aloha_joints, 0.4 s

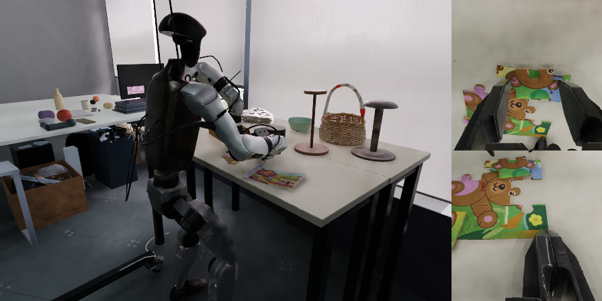R joints -34 -33 22 20 8 6 62, 306 -52 11, 19 82 -54, 98 -20 4, 0. L joints -113 28 -126 9 103 -34 34, 289 73 26, -2 0 -100, 100 0 -2, 46. Camera -397 -835 400, 54 77 -33, 82 -58 0
[-1.973, 0.483, -2.207, 0.164, 1.801, -0.595, 0.594, 0.56, -0.602, -0.577, 0.380, 0.345, 0.137, 0.103, 1.074, 0.00]

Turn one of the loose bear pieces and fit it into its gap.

[-1.953, 0.463, -2.246, 0.201, 1.800, -0.555, 0.599, 0.55, -0.602, -0.577, 0.380, 0.345, 0.137, 0.103, 1.074, 0.00]
